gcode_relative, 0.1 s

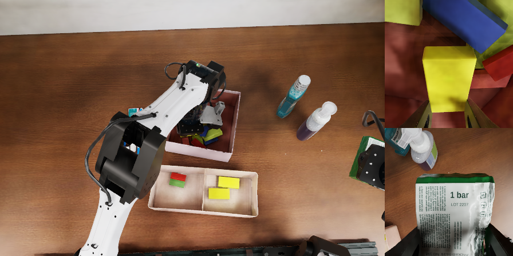R 184 -332 275, 42 -19 -89, -42 -91 0, 49. L 363 42 39, -7 23 -97, -99 -14 4, 28. Camera 65 22 794, 37 -1 -93, -4 -100 -1

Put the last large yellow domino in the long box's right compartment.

T1 G91 G1 X0.0 Y0.0 Z0.0 A0.0 B0.0 C0.0 S35.9
T2 G91 G1 X-7.7 Y-4.8 Z11.9 A-3.9 B-0.3 C-1.7 S14.0
